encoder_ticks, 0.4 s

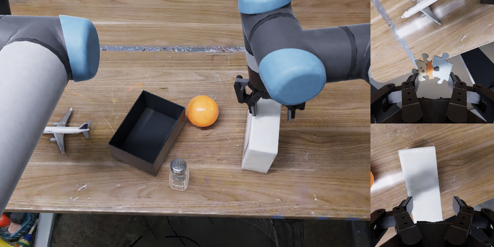R joints -172 -79 107 -108 -102 26, 471 -100 153, -12 -23 -96, -28 -92 26, 64. L joints -182 -88 109 -92 -82 23, 400 406 195, -31 14 -94, -43 -90 0, 46. Camera 92 77 796, 48 0 -88, 1 -100 0
94,1145,3262,814,885,2348,64,-18,1042,3291,997,1113,2306,46

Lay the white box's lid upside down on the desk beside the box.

-141,1040,3368,885,1180,2494,50,-18,1042,3291,997,1113,2306,43
